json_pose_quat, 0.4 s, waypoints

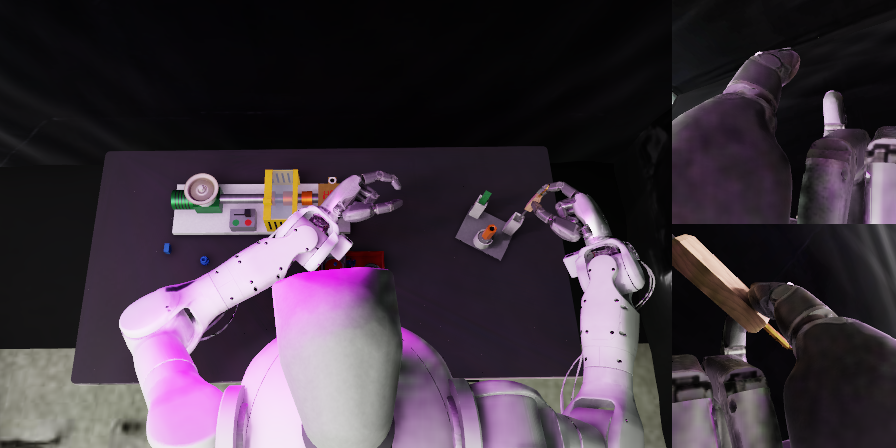R 459 -434 202, 51 73 -46, -82 57 -1, 12, tips -45 -83 197, -44 -102 196, -28 -77 98, -6 -78 91, 12 -85 82. L 456 -124 251, -7 -100 -5, 94 -4 -33, 32, tips -48 76 196, -47 116 196, -26 79 99, -6 81 93, 13 86 83. Camera 22 17 1262, 35 -1 -94, -3 -100 0
{"right": {"position": [0.459, -0.434, 0.202], "rotation": [0.465, -0.398, 0.755, 0.235], "gripper": 0.012, "thumb": [-0.045, -0.083, 0.197], "index": [-0.044, -0.102, 0.196], "middle": [-0.028, -0.077, 0.098], "ring": [-0.006, -0.078, 0.091], "little": [0.012, -0.085, 0.082]}, "left": {"position": [0.456, -0.124, 0.251], "rotation": [0.379, 0.438, 0.578, -0.575], "gripper": 0.032, "thumb": [-0.048, 0.076, 0.196], "index": [-0.047, 0.116, 0.196], "middle": [-0.026, 0.079, 0.099], "ring": [-0.006, 0.081, 0.093], "little": [0.013, 0.086, 0.083]}}

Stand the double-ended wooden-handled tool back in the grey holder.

{"right": {"position": [0.459, -0.433, 0.179], "rotation": [0.466, -0.398, 0.754, 0.236], "gripper": 0.000}, "left": {"gripper": 0.034, "thumb": [-0.048, 0.077, 0.196], "little": [0.013, 0.087, 0.083]}}
